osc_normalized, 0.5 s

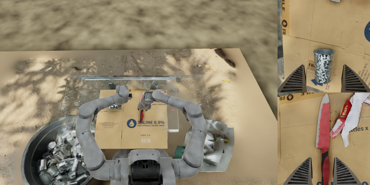R 557 -15 69, 19 12 -97, -9 -99 -14, 58. L 594 200 114, 20 20 -96, -96 -15 -23, 98. Camera -100 27 1377, 54 -1 -84, -2 -100 0

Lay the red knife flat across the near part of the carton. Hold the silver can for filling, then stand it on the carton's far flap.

[0.026, 0.006, -0.121, -0.004, -0.003, -0.006, 0.33, 0.041, 0.040, -0.207, 0.000, 0.000, 0.000, -0.65]
